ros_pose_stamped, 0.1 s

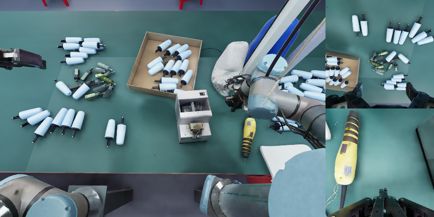R 416 -327 63, 0 0 -100, 21 98 0, 2. L 376 370 414, 48 -2 -88, 1 100 -2, 88. Camera 86 0 757, 43 1 -90, 1 -100 -1
right_pose: {position: {x: 0.4158, y: -0.3267, z: 0.0632}, orientation: {x: -0.107, y: -0.994, z: -0.001, w: 0.001}}
right_gripper: {position: 0.0024}
left_pose: {position: {x: 0.3761, y: 0.3698, z: 0.4136}, orientation: {x: 0.001, y: 0.969, z: -0.008, w: 0.249}}
left_gripper: {position: 0.0876}

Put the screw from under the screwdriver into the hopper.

right_pose: {position: {x: 0.4161, y: -0.3262, z: 0.0694}, orientation: {x: -0.106, y: -0.994, z: -0.001, w: 0.001}}
right_gripper: {position: 0.0000}
